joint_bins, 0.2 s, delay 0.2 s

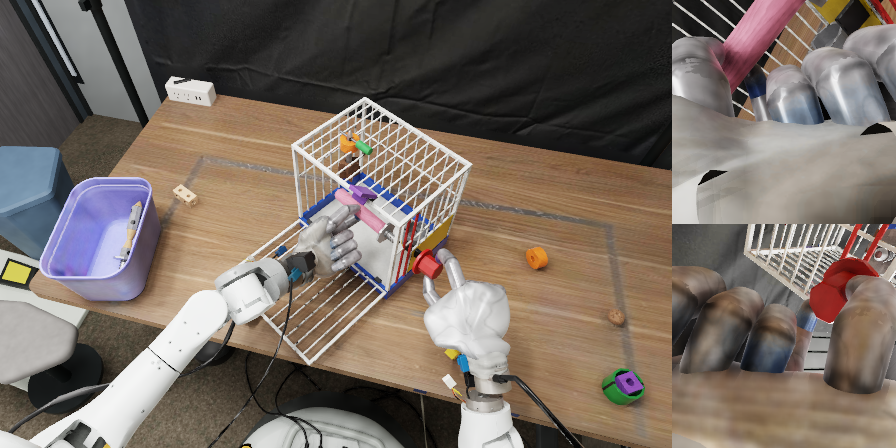R joints -82 -13 -4 -104 -81 13 -50, 466 -124 201, 81 50 -30, -50 33 -80, 28, tips -47 -151 218, -50 -200 220, -19 -163 137, 1 -168 131, 22 -172 125. L joints 57 22 20 -108 -85 21 29, 582 29 179, 59 -70 41, 34 -24 -91, 21, tips -40 146 213, -42 191 217, -11 152 137, 10 155 132, 31 158 127. Camera 35 -43 880, 58 12 -80, 21 -98 0

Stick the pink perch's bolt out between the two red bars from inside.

128 128 128 128 128 128 128 17 128 128 128 128 128 128 128 128 128 128 128 128 128 128 128 129 128 128 127 128 128 128 0 128 128 128 128 128 128 128 128 128 128 128 128 128 128 128
